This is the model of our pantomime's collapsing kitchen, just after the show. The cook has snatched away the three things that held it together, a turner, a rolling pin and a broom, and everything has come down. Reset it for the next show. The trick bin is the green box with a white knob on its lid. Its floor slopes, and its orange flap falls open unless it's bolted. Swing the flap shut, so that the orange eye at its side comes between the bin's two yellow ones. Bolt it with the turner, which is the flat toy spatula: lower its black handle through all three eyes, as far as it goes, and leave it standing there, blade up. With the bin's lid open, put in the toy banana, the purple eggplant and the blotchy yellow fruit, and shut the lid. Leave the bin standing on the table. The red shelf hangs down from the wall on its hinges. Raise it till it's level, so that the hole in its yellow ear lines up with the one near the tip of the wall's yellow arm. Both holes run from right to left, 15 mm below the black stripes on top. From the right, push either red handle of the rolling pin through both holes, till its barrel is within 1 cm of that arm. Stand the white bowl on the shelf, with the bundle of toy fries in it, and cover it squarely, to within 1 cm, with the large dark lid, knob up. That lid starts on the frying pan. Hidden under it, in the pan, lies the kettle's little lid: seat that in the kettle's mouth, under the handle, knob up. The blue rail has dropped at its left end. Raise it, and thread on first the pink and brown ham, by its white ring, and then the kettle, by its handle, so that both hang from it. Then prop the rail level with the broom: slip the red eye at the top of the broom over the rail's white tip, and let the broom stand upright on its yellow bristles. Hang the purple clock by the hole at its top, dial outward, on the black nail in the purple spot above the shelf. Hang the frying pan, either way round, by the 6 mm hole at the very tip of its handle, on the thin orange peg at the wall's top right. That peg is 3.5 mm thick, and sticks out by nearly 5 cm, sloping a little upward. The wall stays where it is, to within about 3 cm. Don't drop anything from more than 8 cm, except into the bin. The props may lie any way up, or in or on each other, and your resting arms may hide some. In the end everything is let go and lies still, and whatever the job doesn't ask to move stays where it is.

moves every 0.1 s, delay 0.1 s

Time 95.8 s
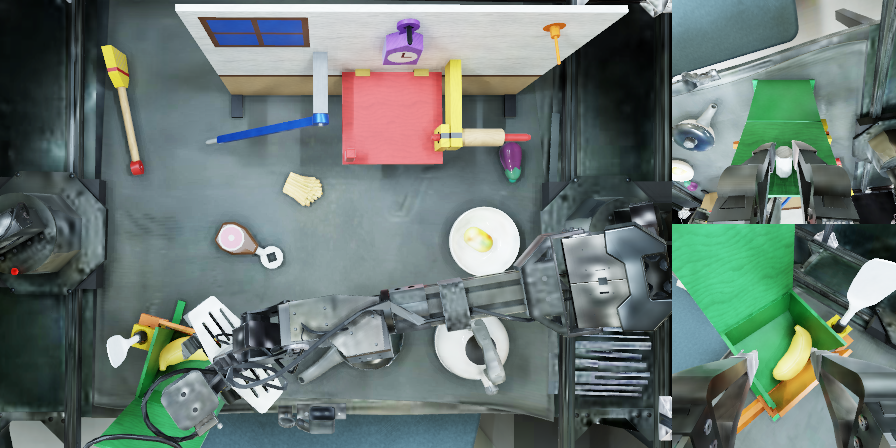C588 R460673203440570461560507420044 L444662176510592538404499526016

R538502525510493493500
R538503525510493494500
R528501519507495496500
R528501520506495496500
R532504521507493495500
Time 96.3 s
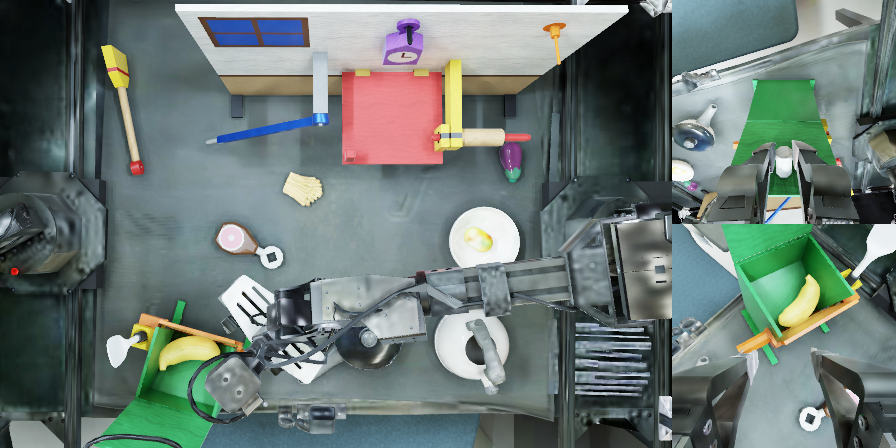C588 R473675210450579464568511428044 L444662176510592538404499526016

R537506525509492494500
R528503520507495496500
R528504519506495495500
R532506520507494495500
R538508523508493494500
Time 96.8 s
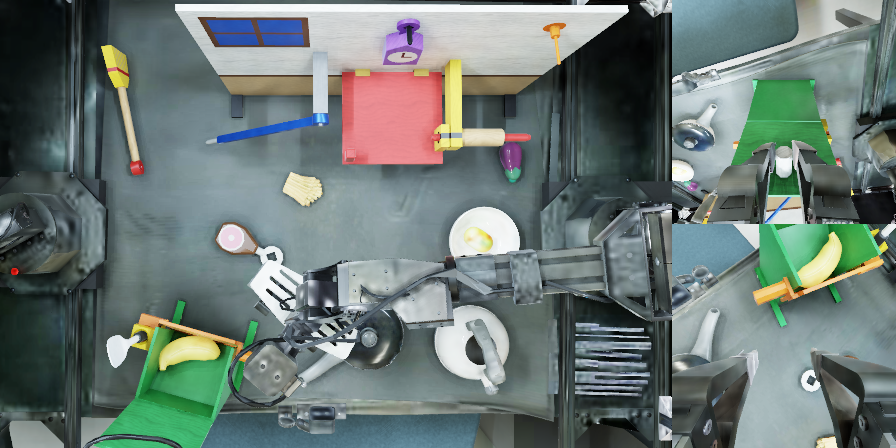C588 R486678218460586469577513437044 L444662176510592538404499526016

R528505519506495495500
R529506519506495495500
R534509521507493494500
R539509523509492493500
R529508519506495495500
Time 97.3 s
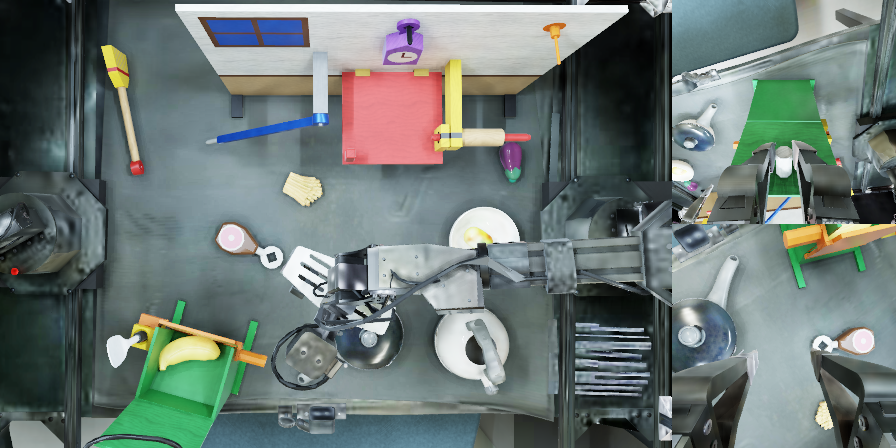C588 R499682226469592475584513447044 L444662176510592538404499526016

R530508519506495495500
R534510521507493493500
R539511524508492492500
R530509519506495494500
R530509518506495494500
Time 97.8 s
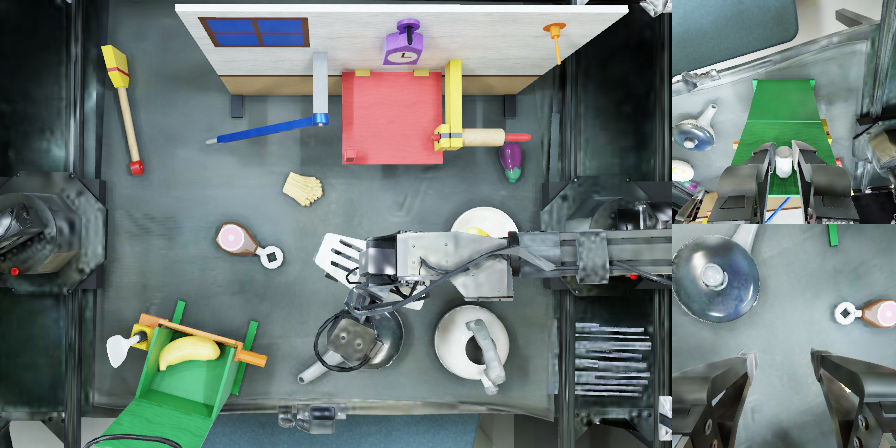C588 R512685234479596482590512458044 L444662176510592538404499526016

R534511520507493493500
R539512523508492492500
R530509518506494494500
R531510518505494494500
R536511520506493493500
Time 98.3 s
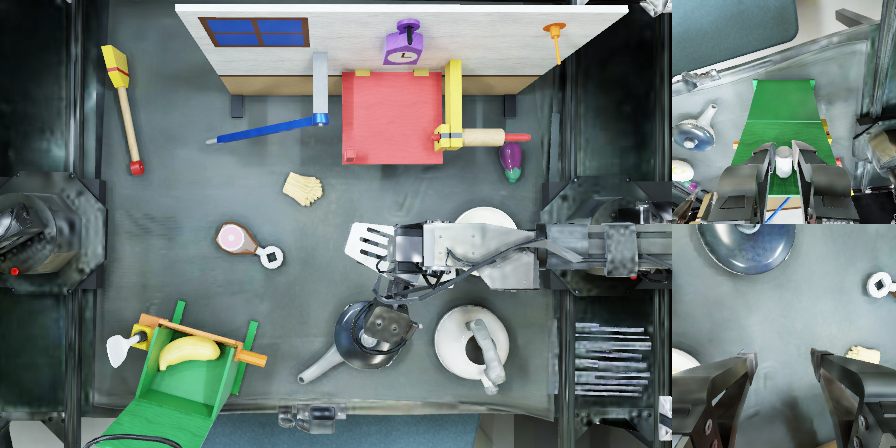C588 R525687241487599490595509469044 L444662176510592538404499526016

R541513524507493492500
R531511518506495493500
R531511518506494493500
R536512520507493492500
R541513523507492491500
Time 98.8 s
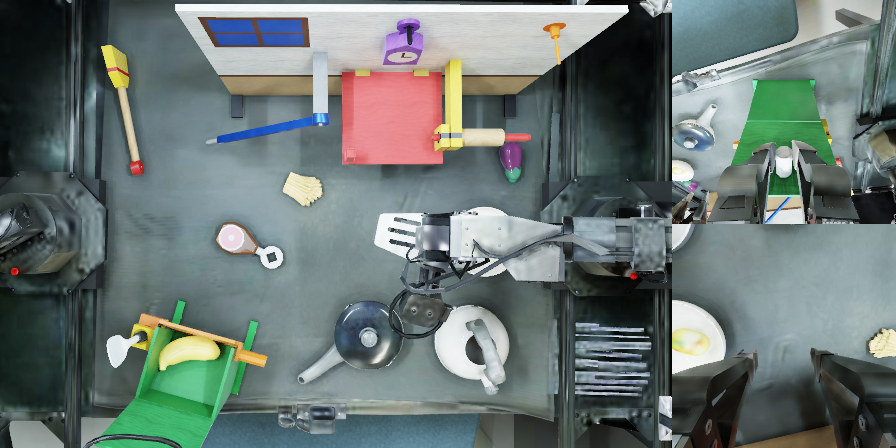C588 R538691250496600499598504481044 L444662176510592538404499526016

R532511518505494492500
R533511518506494492500
R537512519506493491500
R542513522507492490500
R533511518505494492500
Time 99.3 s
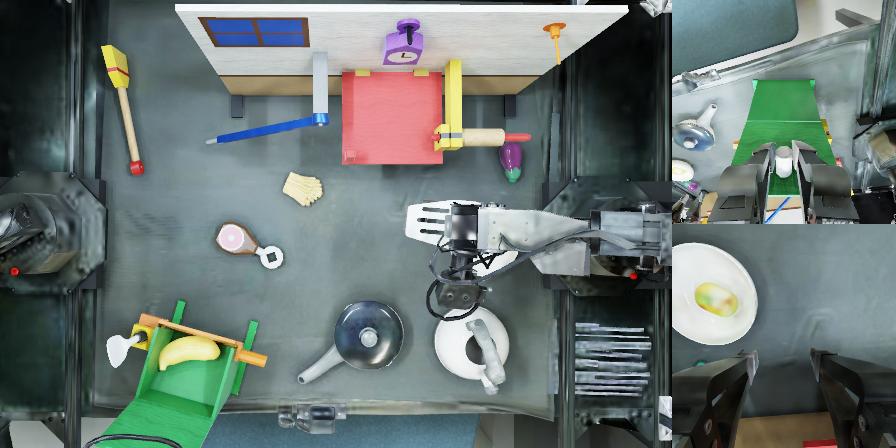C588 R550693257503600508600498491044 L444662176510592538404499526016

R534512518506494492500
R538512520507492491500
R541513521507492490500
R533511517505494491500
R530510514504495492500
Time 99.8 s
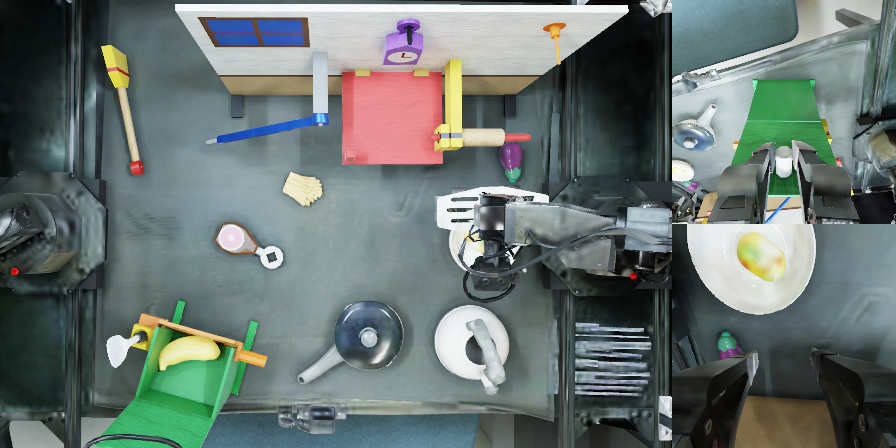C588 R564696266511598519599489502044 L444662176510592538404499526016

R528510513504495492500
R526509512504495493500
R523509511503496493500
R521508509502497493500
R518508508502498494500
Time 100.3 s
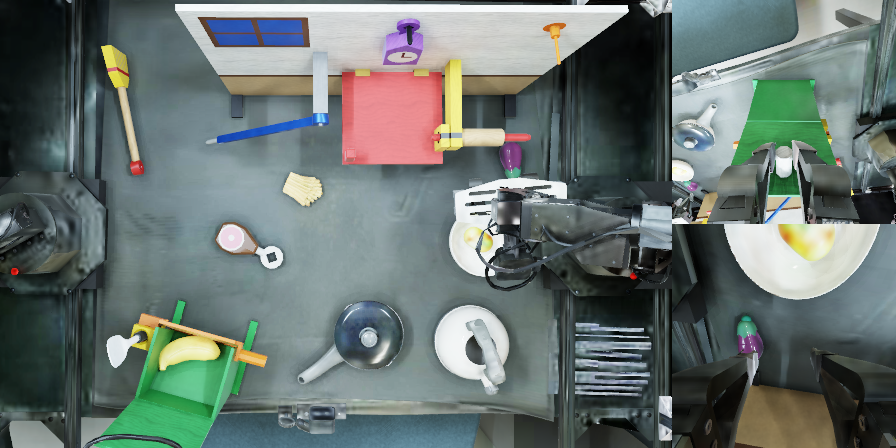C588 R571698270514596525598484507044 L444662176510592538404499526016

R517507506502498495500
R516507506501498495500
R516506506501498494500
R517507506501498494500
R514507504501498495500
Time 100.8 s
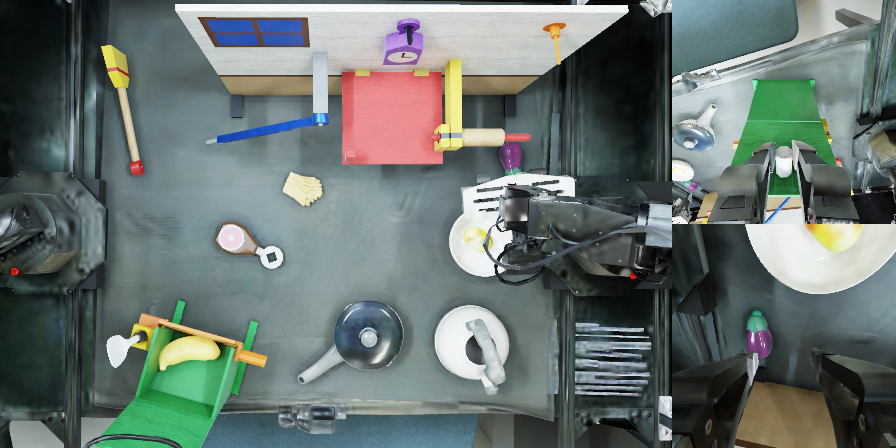C588 R574698272515595528598481509044 L444662176510592538404499526016

R511506503501499495500
R510506502500500495500
R510506501500500495500
R509506501500500496500
R509506501500500496500
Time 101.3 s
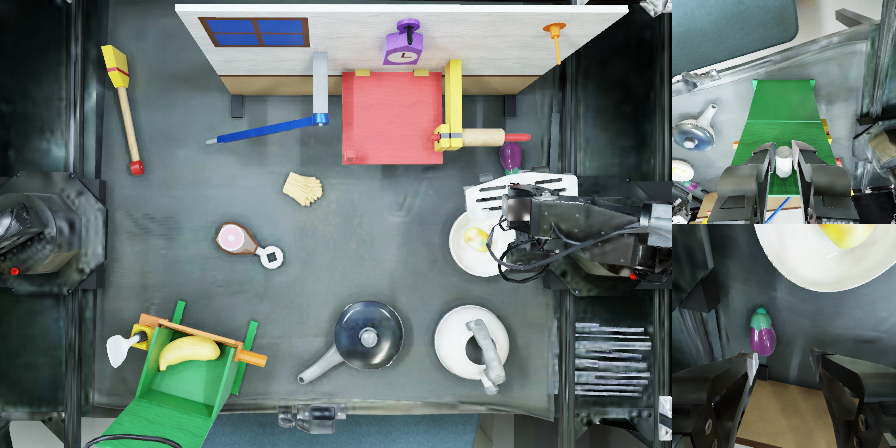C588 R576699273516595529598481510044 L444662176510592538404499526016

R507504501499500496500
R505503501
R503502500
hold
hold
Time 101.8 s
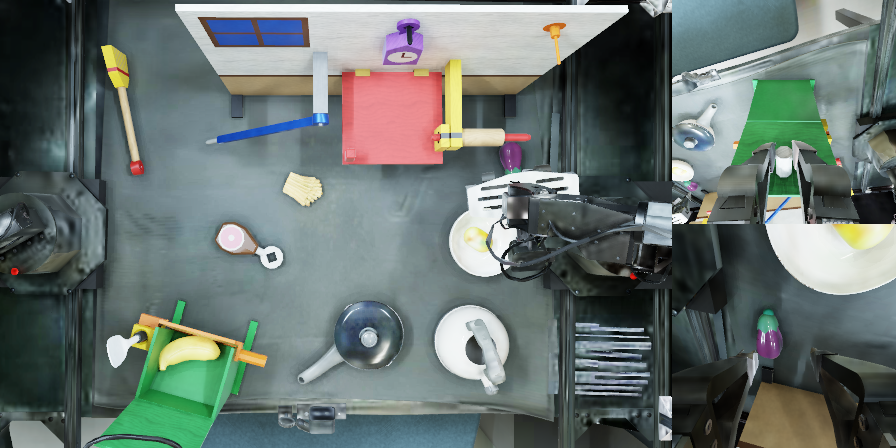C588 R577700273519594528597478510044 L444662176510592538404499526016

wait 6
R507505512
R513511524
R511509522
R510514518
R508517514
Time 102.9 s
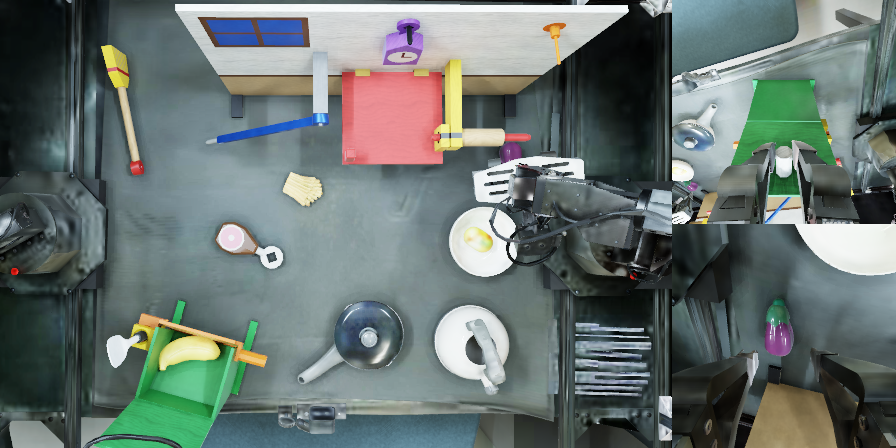C588 R581703279520594527597477510044 L444662176510592538404499526016

R508518514
R506513511
R504512507
R502512504
R501511503
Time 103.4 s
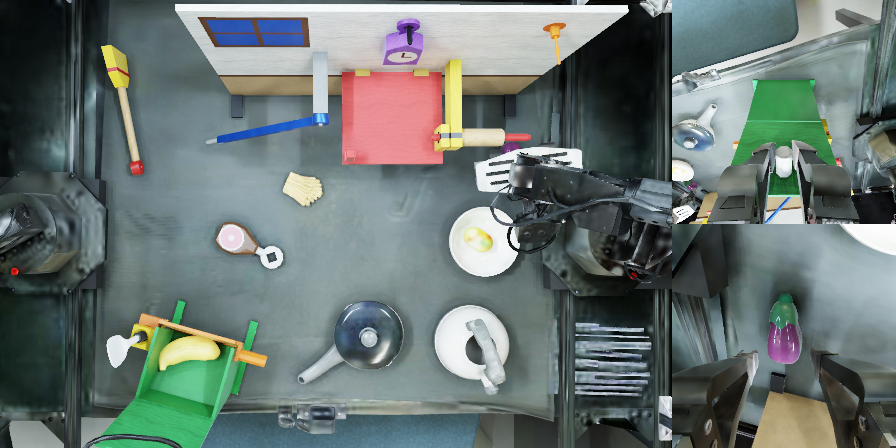C588 R583709283520594528597477510044 L444662176510592538404499526016

R501510503
R502509503
R502509503
R501508503
R502507502
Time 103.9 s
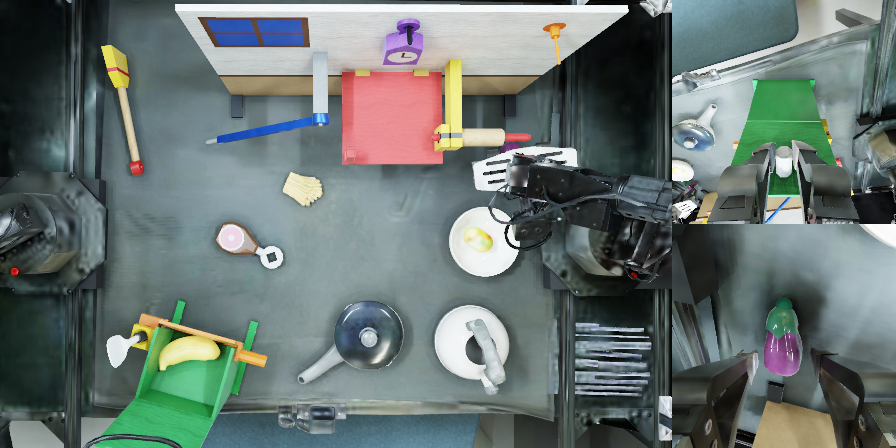C588 R584714284519594528597477511044 L444662176510592538404499526016

R501504501
hold
hold
hold
R501500501501500501460
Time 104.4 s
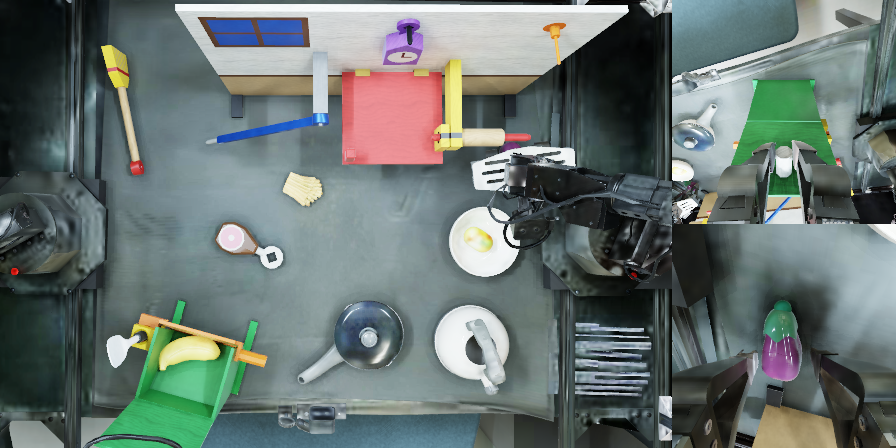C588 R584715285519594528597477511044 L444662176510592538404499526016

R500500501501500501460
R500500500500500500467
R500500500500500500469
R500500500500500500469
R500500500500500500469
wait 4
R500480500
R500460500
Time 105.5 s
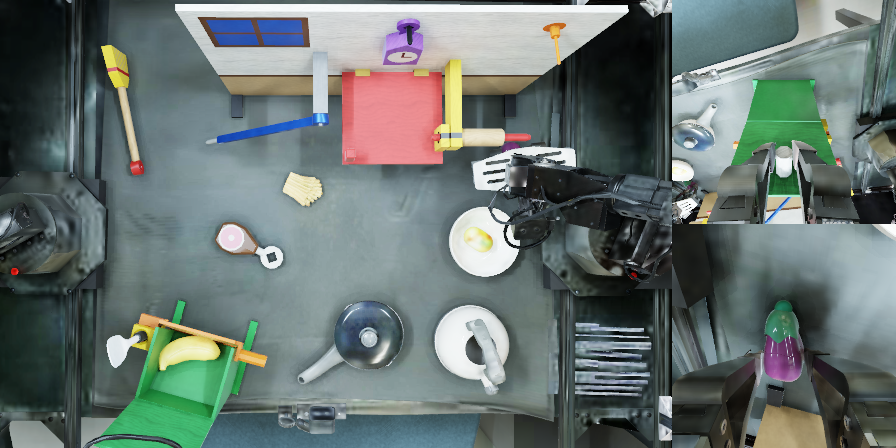C588 R585714284520594528597476511032 L444662176510592538404499526016

R488453487501496504490
R476455473500492507490
R464467470500488508490
R460477475499487508490
R458482480499488508490
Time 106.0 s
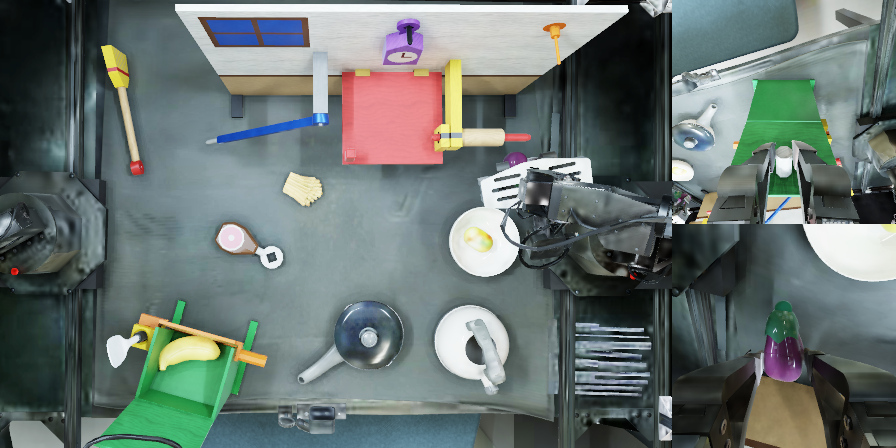C588 R577698276511595529596482522032 L444662176510592538404499526016

R467486486499492506490
R466488486500491505490
R463487484500491506490
R457486481500489507490
R465488485499492506490
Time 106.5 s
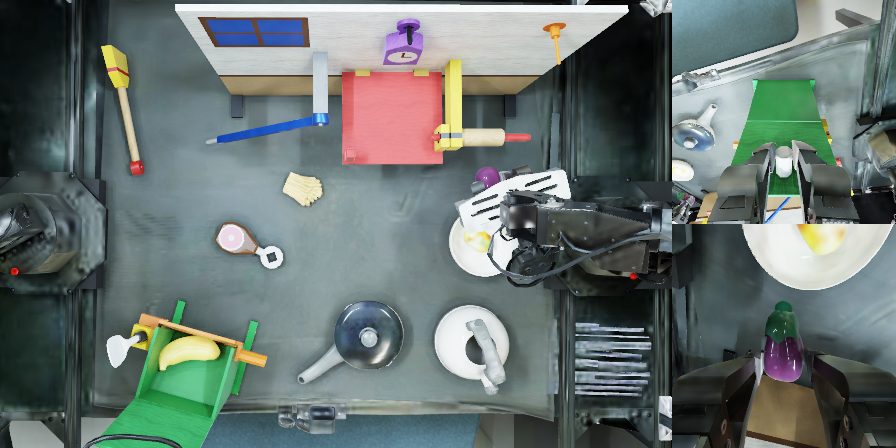C588 R564694270500596530593489534032 L444662176510592538404499526016

R465488485499492506490
R461487484499491506490
R456486480500489507490
R465488484500491506490
R465488483500491506490
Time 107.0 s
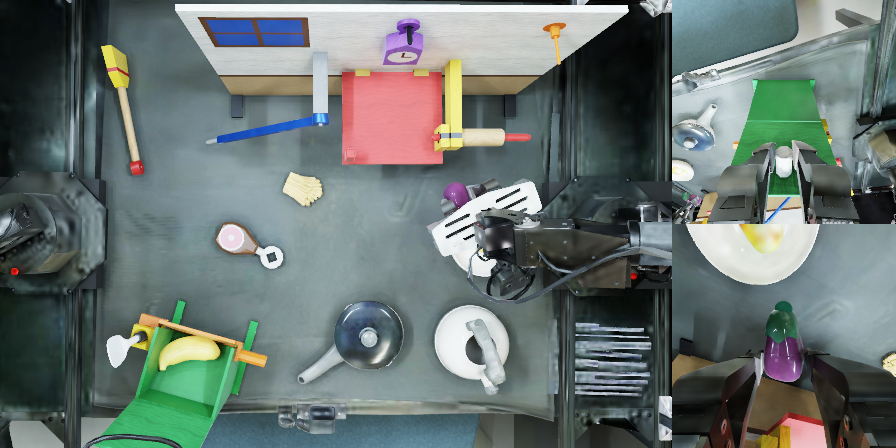C588 R550691263491596528589495545032 L444662176510592538404499526016

R461486482500490507490
R456485479500489507490
R465487483500491506490
R465486482500491506490
R462485480500491507490
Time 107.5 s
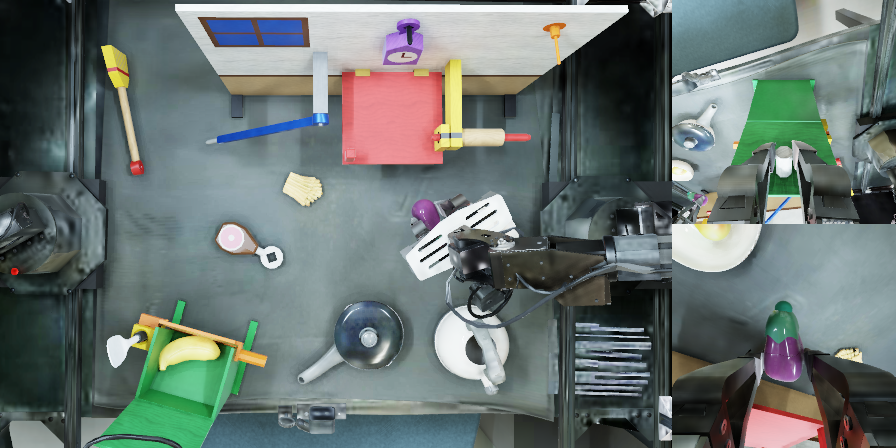C588 R537688257482595527583500555032 L444662176510592538404499526016

R457484477500489508490
R465486482500492507490
R466485481500492507490
R462484479500491507490
R457482476500489508490
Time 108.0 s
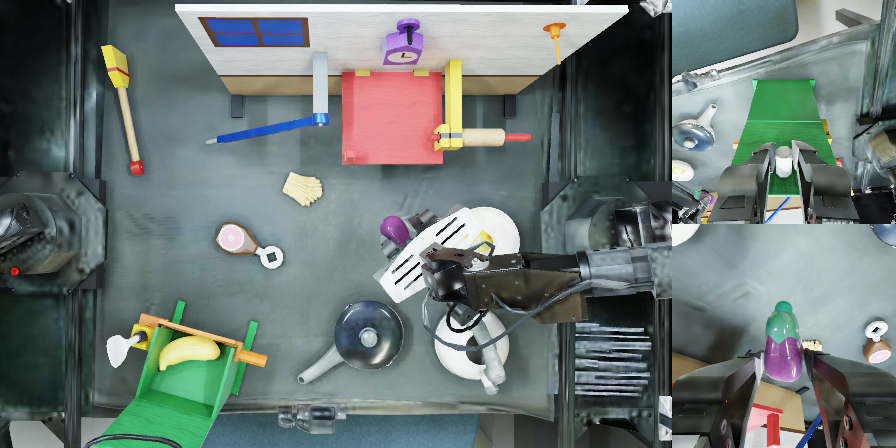C588 R525685251474593525577505564032 L444662176510592538404499526016

R466484480500491507490
R467484481500492508490
R463482479500491508490
R458481475500490509490
R466483479500492508490
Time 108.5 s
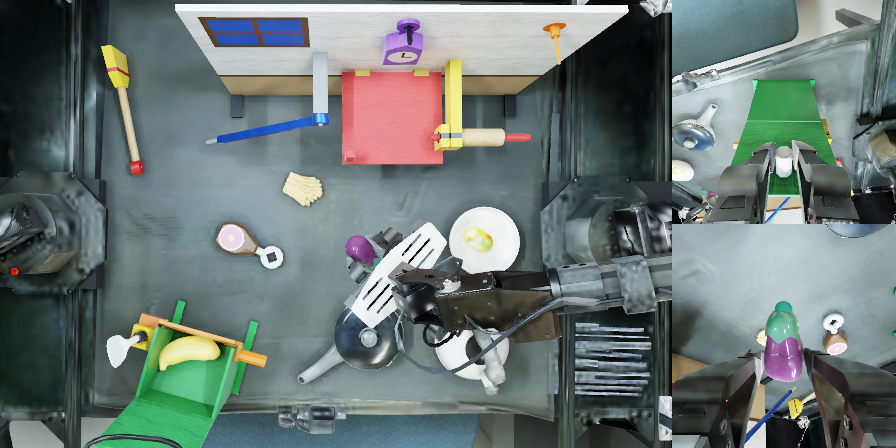C588 R510681243464591521567510574032 L444662176510592538404499526016

R466482478500491508490
R463481478500491508490
R459479474500490509490
R468481479500492508490
R468481477500492508490
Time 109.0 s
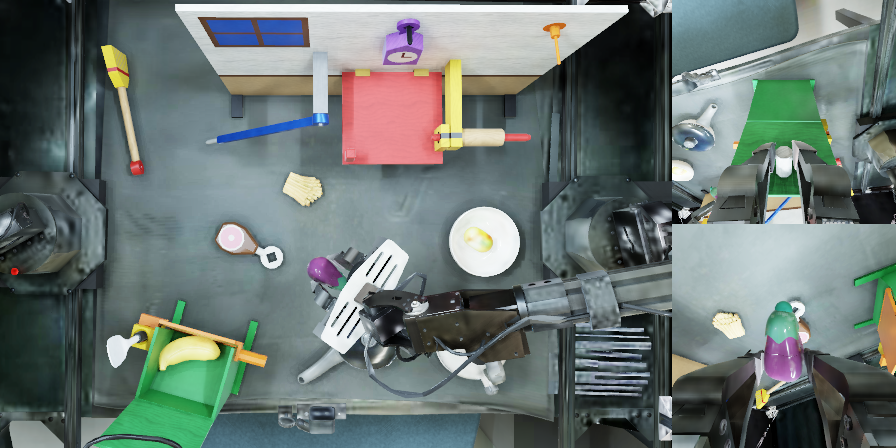C588 R498679236456588518558513580032 L444662176510592538404499526016

R463479476500491509490
R459477473500490510490
R468479477500492509490
R469479477500492509490
R464477475500491510490
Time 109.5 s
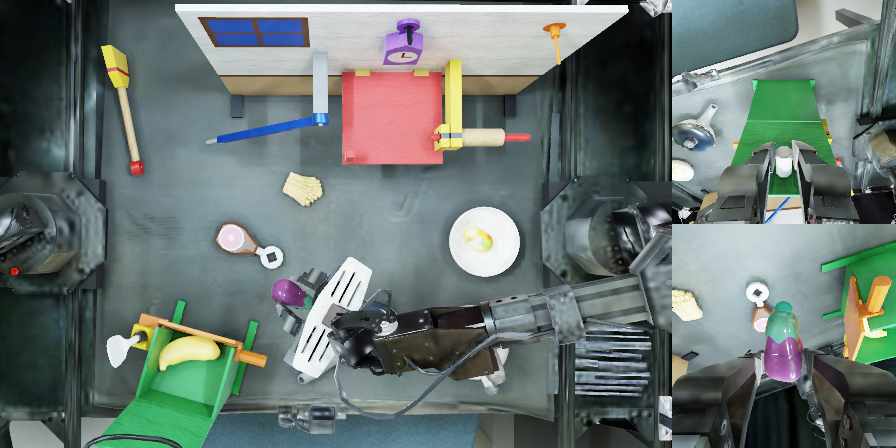C588 R485676228448584513548516586032 L444662176510592538404499526016

R460475472500490511490
R469477477500492509490
R469477477500492509490
R466475474500492510490
R461473471500491512490
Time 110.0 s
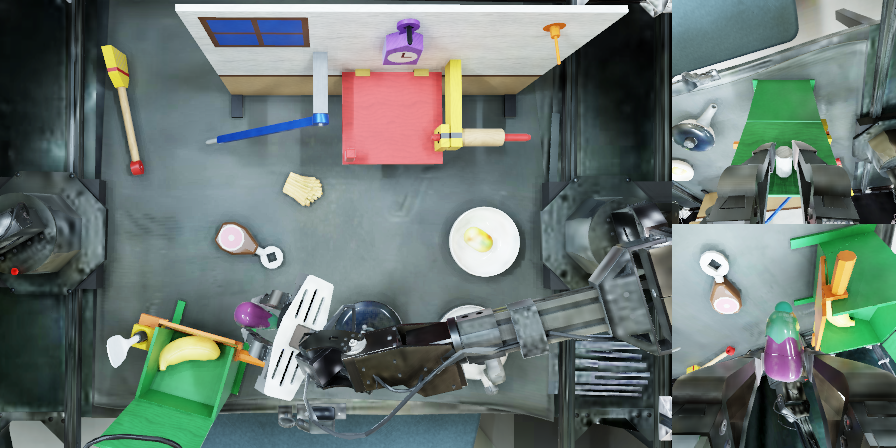C588 R472673221440579509536517592032 L444662176510592538404499526016

R471475475499492510490
R471476475499492510490
R466474474500491511490
R462472471500490513490
R471474475499492511490
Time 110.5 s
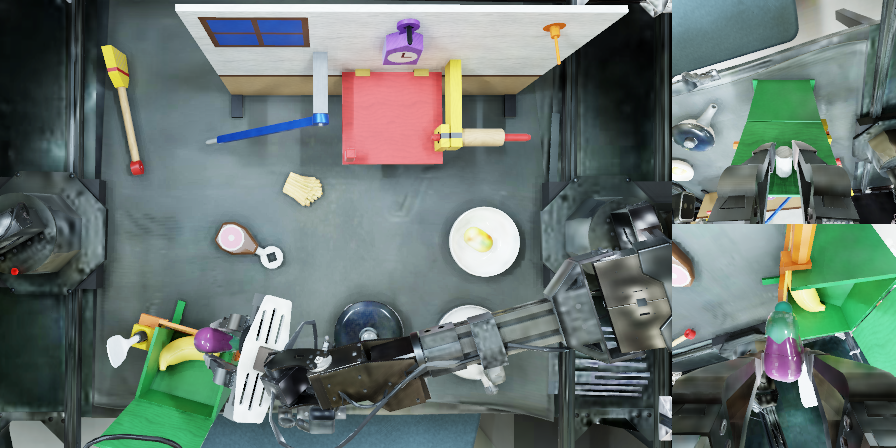C588 R459671212432573503523518595032 L444662176510592538404499526016

R472480474499492512490
R469484473500492513490
R467487471500491513490
R478483477500493510490
R488488486499496508490
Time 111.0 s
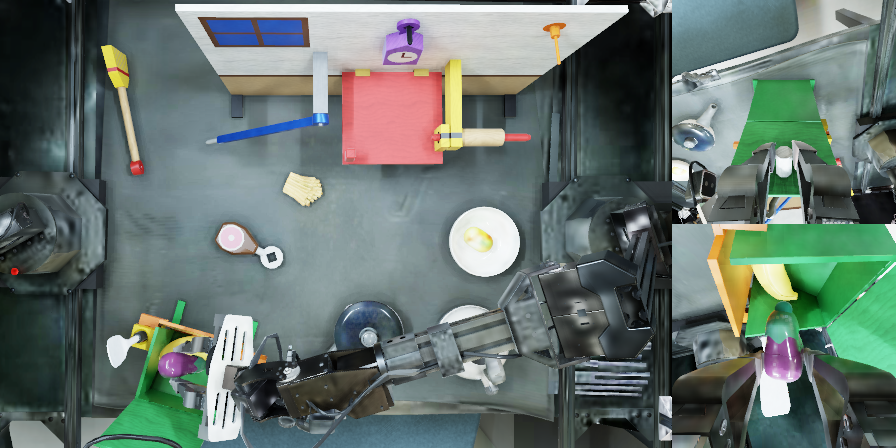C588 R447673204425566496511519598032 L444662176510592538404499526016

R495491490498498506490
R497495492498499505490
R499493493499499504490
R499492493499499504490
R499491493499499504490
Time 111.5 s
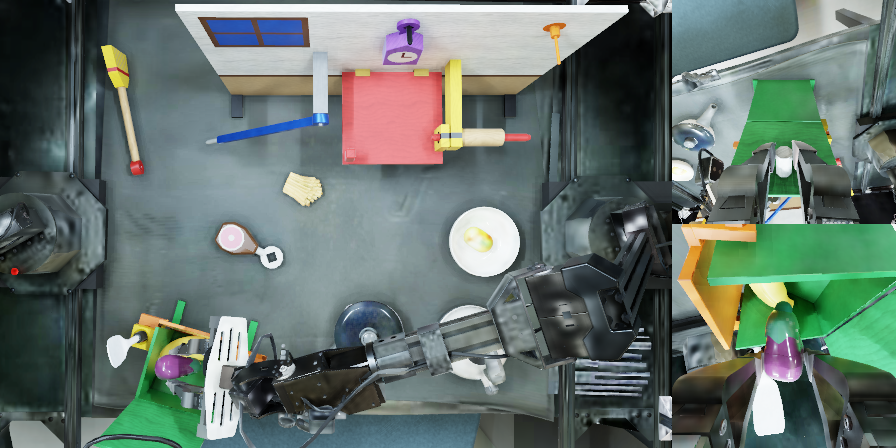C588 R445678202423563495509519598032 L444662176510592538404499526016

R499493492499499504490
R499491492499499504490
R499491492499498504490
R499490492498498504490
R499490493498499503490
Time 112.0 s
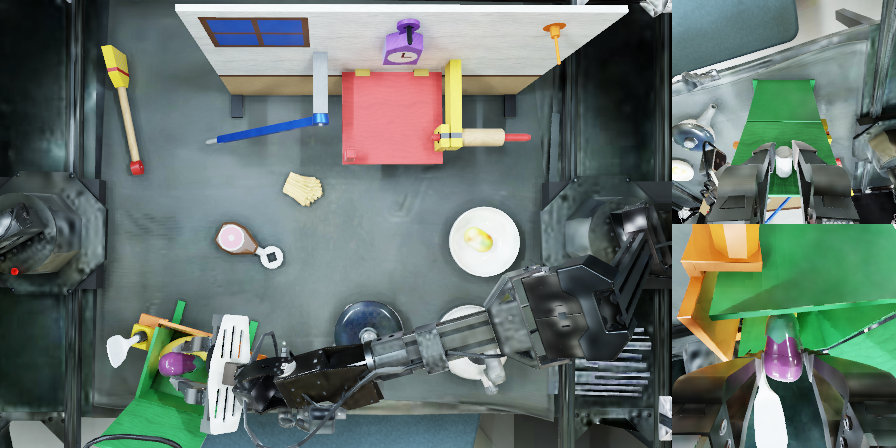C588 R445682202423563495509519598032 L444662176510592538404499526016

R499488494499499503490
R499486494499499503490
R499483494498499504490
R499481493498499504490
R499482494499499504490
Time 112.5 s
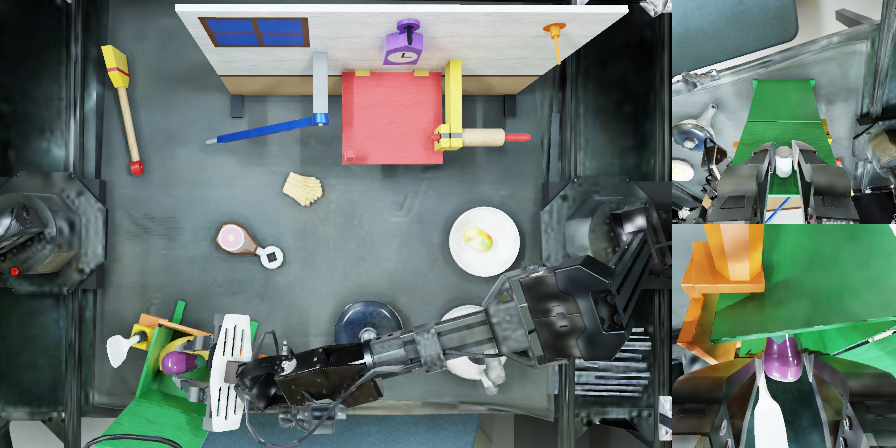C588 R445684202423563494509519598032 L444662176510592538404499526016

R498481494499499504490
R499482494499499503490
R499483495499500503490
R498483497499500503490
R498486498
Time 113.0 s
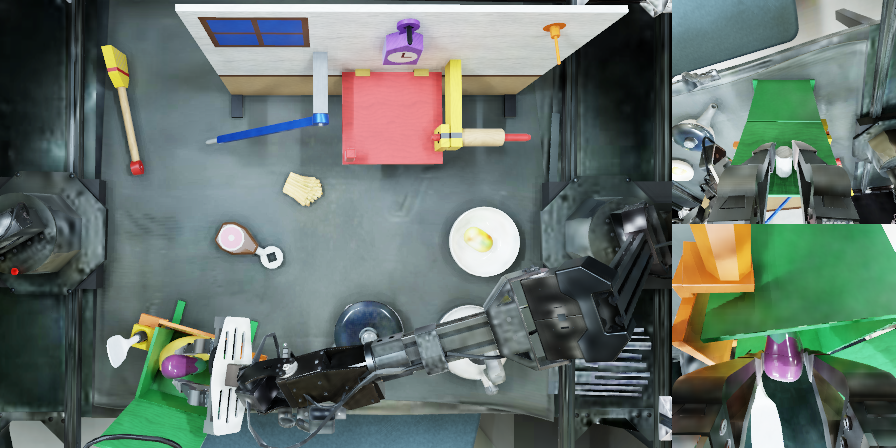C588 R445683201422562494508519598032 L444662176510592538404499526016

R498490500
R499495500
hold
hold
hold
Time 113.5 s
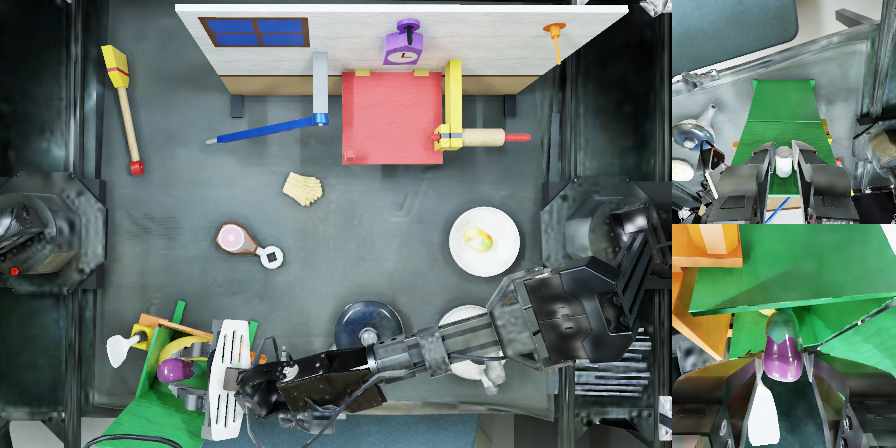C588 R444680200421561493508520598032 L444662176510592538404499526016

hold
R500500501500500500514
R500500500500500500514
R500501501500500500512
hold
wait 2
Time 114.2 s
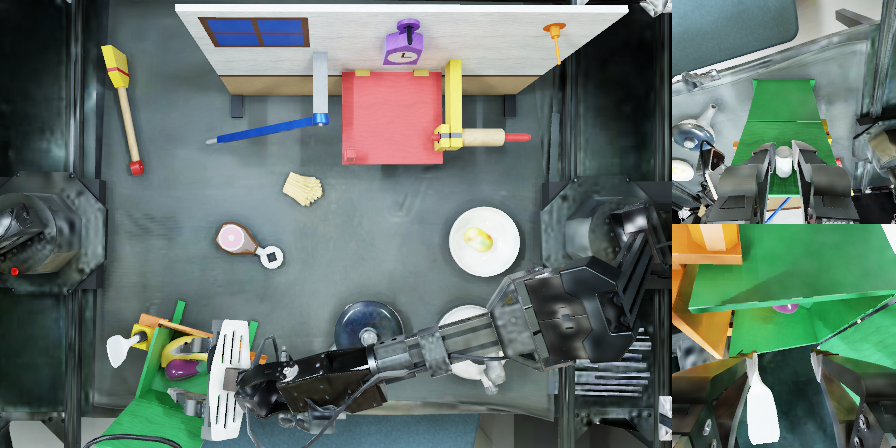C588 R444679200421561493507520598044 L444662176510592538404499526016

hold
R500481501
R500462500
R511454505499501497500
R522457509499502494500
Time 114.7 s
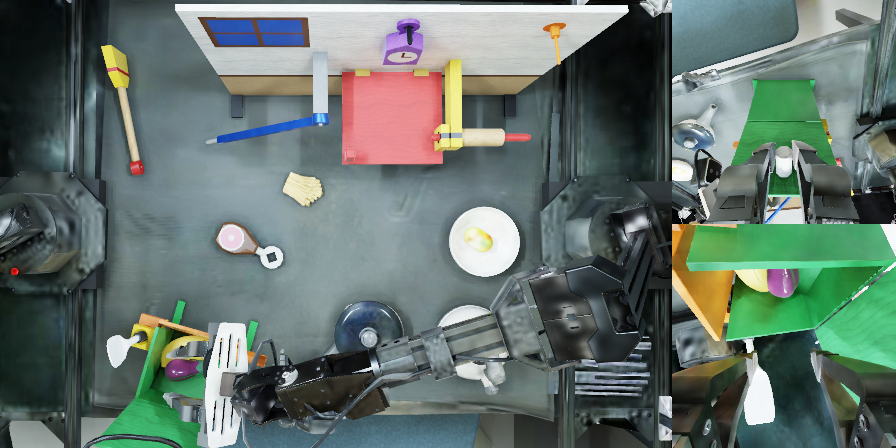C588 R446670200422562493507520598044 L444662176510592538404499526016

R531479513499502491500
R536501516500503489500
R539516519500503487500
R528517516500503490500
R528518516500503490500
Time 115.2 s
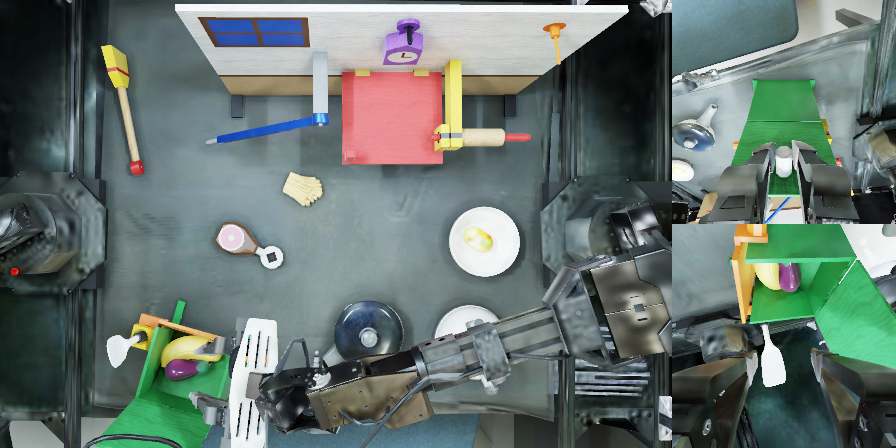C588 R458663205428569494512520597044 L444662176510592538404499526016

R533522517500503489500
R538523518500503488500
R528519514500502491500
R529521515500503491507
R533524517500503490507
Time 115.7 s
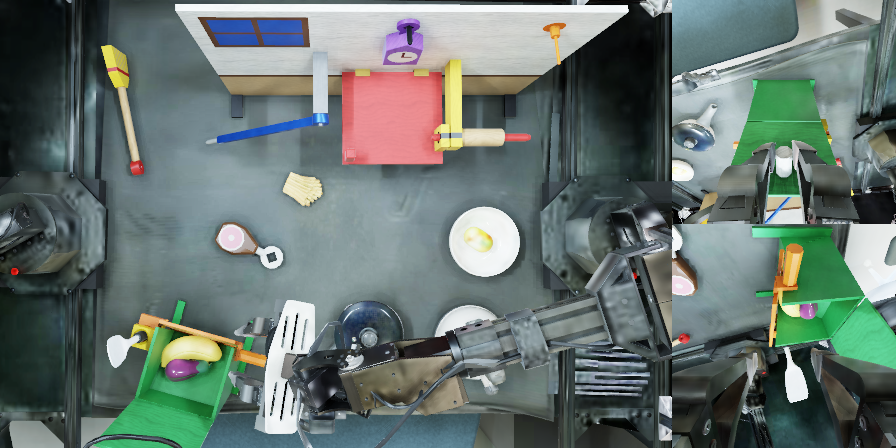C588 R471667210436577496517519597046 L444662176510592538404499526016

R539525519500503489500
R528522515500503491500
R529522514500503491500
R534525515501502489500
R540527518500503488500
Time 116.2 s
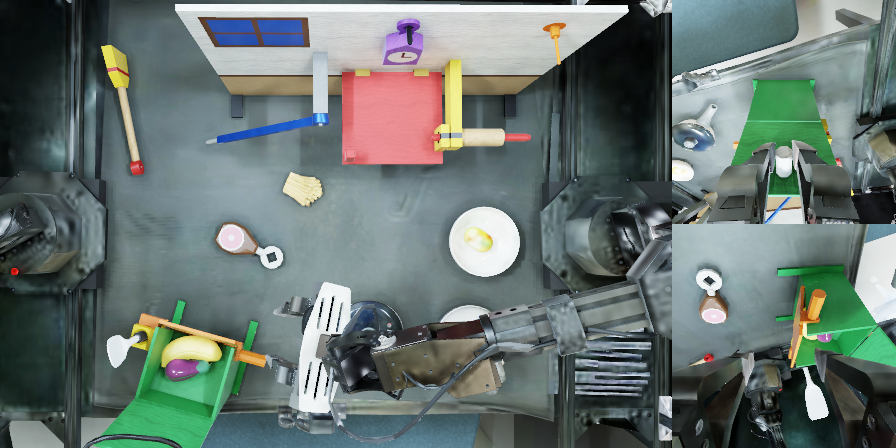C588 R485672216445583497522518596051 L444662176510592538404499526016

R530523514501503490500
R530523514500503491500
R535526515500503490500
R540527517500503489500
R530524514501502490500
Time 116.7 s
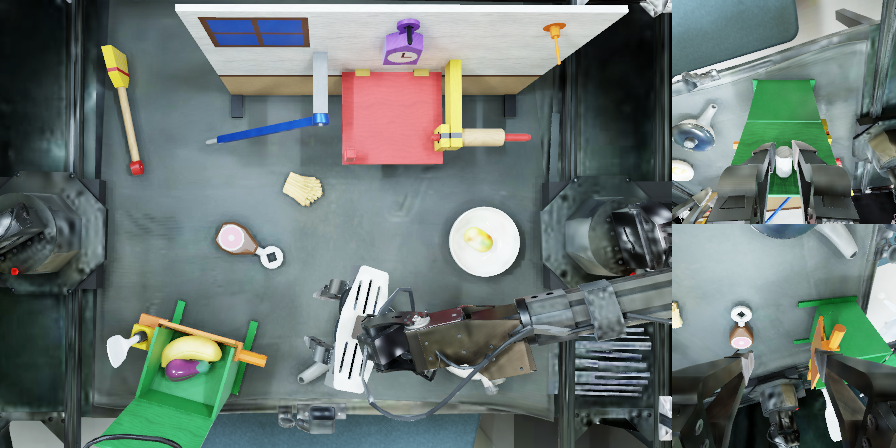C588 R499676222453588498527516595051 L444662176510592538404499526016

R531525513501502490500
R536526515500503489500
R542529517500503488500
R531525514501503490500
R532525513501503490500
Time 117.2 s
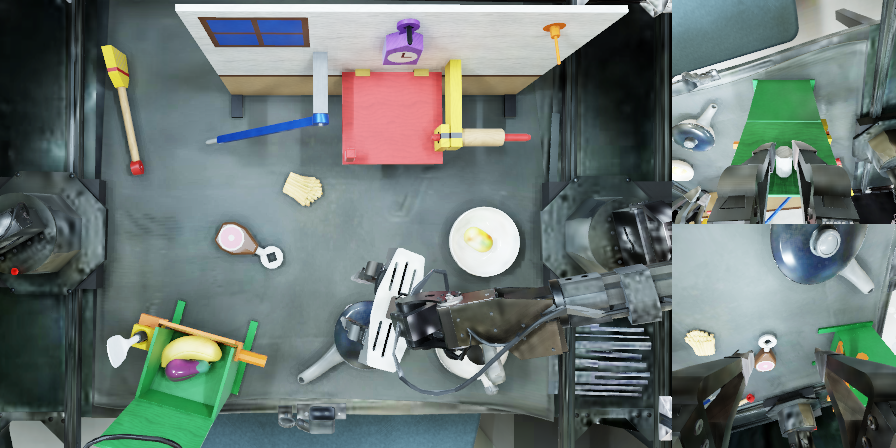C588 R510680227460592499531514594051 L444662176510592538404499526016

R537527514500503489500
R543528517500503488500
R533525513500503489500
R533525513501503489500
R538527513501503488500
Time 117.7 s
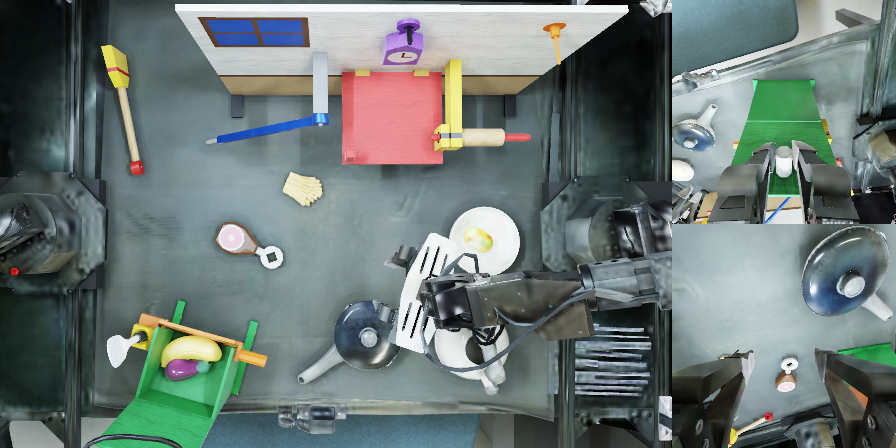C588 R522684232468595500535512593051 L444662176510592538404500526016

R544529516500503487500
R533524512500503490500
R534524513500503489500
R540526513500503488500
R546529516501503487500
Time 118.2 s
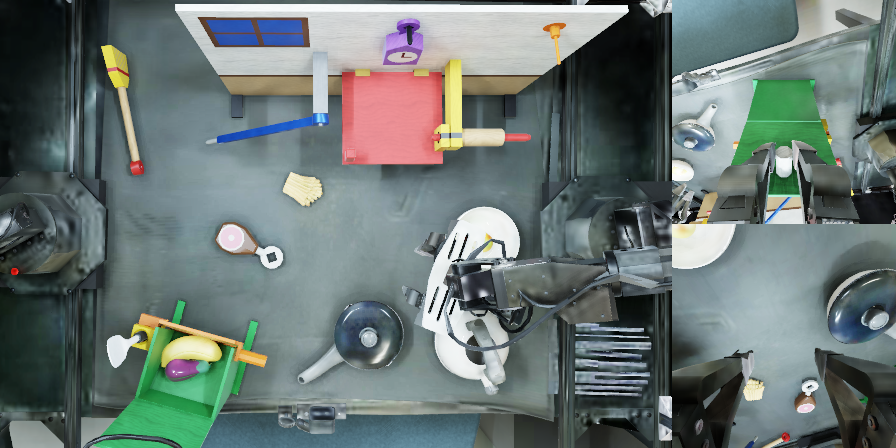C588 R537690237477597500539509592051 L444662176510592538404500526016

R535525511501503489500
R536525510500503489500
R541526512500503488500
R544526514500503487500
R537523511500503488500
